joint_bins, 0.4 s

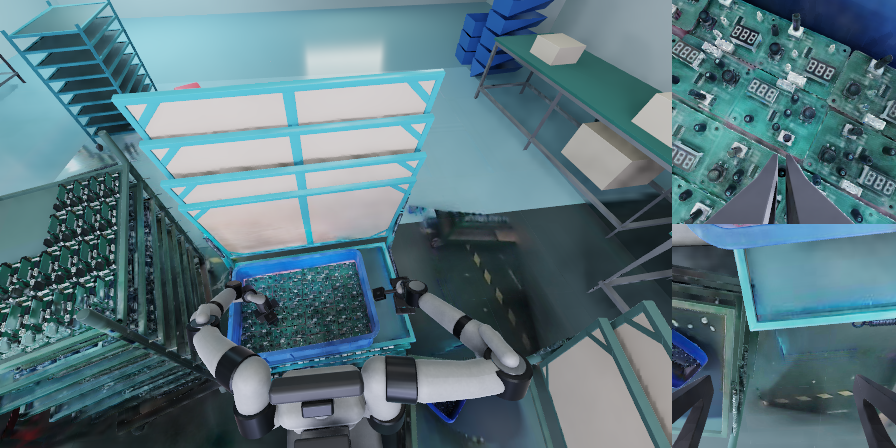R joints -74 91 -82 -130 0 29 -61, 314 -298 212, 3 -2 -100, 100 0 3, 89. L joints -56 41 -81 -57 -3 -59 -65, 324 210 43, -48 -30 -82, -52 85 0, 5. Camera -76 -41 1218, 61 -3 -79, -8 -100 -2

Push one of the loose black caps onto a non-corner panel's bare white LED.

128 128 128 128 128 128 128 253 117 123 109 87 117 150 134 1
